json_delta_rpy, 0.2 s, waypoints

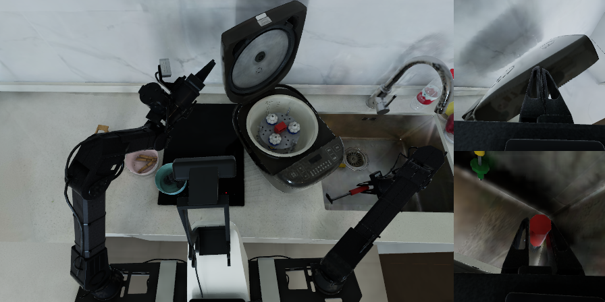R 257 -574 128, 13 51 -85, -90 -30 -32, 20. L 502 -8 575, 70 -67 24, -52 -24 82, 0. Camera 20 -43 1116, 39 0 -92, -3 -100 -1

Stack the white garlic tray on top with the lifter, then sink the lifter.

{"right": {"position": {"x": 3.4, "y": 1.5, "z": -34.3}, "rotation": {"roll": 0.4, "pitch": -0.1, "yaw": 0.1}, "grip": 0.00}, "left": {"position": {"x": 0.0, "y": 0.0, "z": -0.1}}}
